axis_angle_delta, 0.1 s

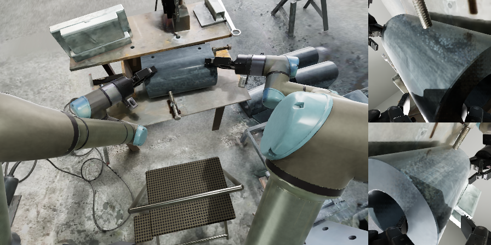R 781 -72 143, 23 95 -19, -56 29 78, 77. L 721 163 139, 78 -58 -25, 18 58 -80, 70. Camera 206 -56 730, 44 9 -89, 9 -99 -5

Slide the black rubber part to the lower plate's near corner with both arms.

right position: 0.1 -0.3 0.1; rotation: 0.17 -0.78 -0.60 0.2; gripper: 7.7
left position: 0.1 -0.1 0.0; gripper: 7.0
